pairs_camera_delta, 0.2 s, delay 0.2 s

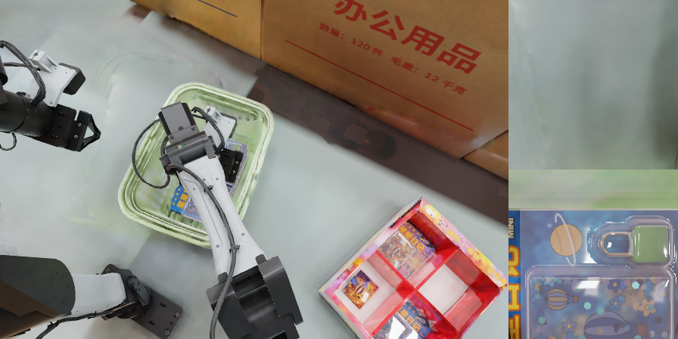R -84 -25 751, 13 -5 99, 94 31 -11, 82. L -335 -78 607, 11 3 99, 95 30 -12, 82. Camera 783, 0 -34 -94

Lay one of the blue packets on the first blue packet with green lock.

R: position x=+5 y=+2 z=+3 rotation rx=-0.5 ry=+0.3 rz=+0.2 grip=+1 | L: position x=+0 y=+0 z=+0 grip=+1
